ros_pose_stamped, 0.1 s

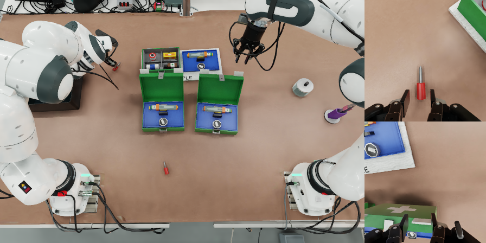R 499 -237 204, -33 18 -93, -12 -98 -14, 40. L 592 409 49, 21 -14 -97, -57 -82 0, 35. Camera -99 25 1034, 35 1 -94, 0 -100 -1
right_pose: {position: {x: 0.4986, y: -0.2372, z: 0.2037}, orientation: {x: -0.980, y: 0.046, z: 0.175, w: 0.082}}
right_gripper: {position: 0.0397}
left_pose: {position: {x: 0.5922, y: 0.4088, z: 0.0488}, orientation: {x: 0.947, y: -0.294, z: 0.124, w: 0.037}}
left_gripper: {position: 0.0353}

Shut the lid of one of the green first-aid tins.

right_pose: {position: {x: 0.4996, y: -0.2310, z: 0.1946}, orientation: {x: -0.977, y: 0.058, z: 0.190, w: 0.074}}
right_gripper: {position: 0.0401}
left_pose: {position: {x: 0.5921, y: 0.4088, z: 0.0488}, orientation: {x: 0.947, y: -0.294, z: 0.124, w: 0.037}}
left_gripper: {position: 0.0357}
